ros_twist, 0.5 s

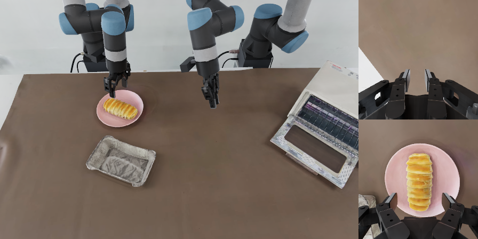R 369 -250 122, 19 -10 -98, -87 45 -21, 74. L 499 113 203, 47 22 -86, -84 40 -36, 26. Camera 1055 -31 905, -57 2 -82, 3 100 1

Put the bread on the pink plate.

right_twist: {linear: {x: -0.006, y: 0.003, z: 0.028}, angular: {x: 0.00, y: 0.00, z: 0.00}}
right_gripper: {position: 0.074}
left_twist: {linear: {x: 0.000, y: 0.000, z: 0.000}, angular: {x: 0.00, y: 0.00, z: 0.00}}
left_gripper: {position: 0.026}
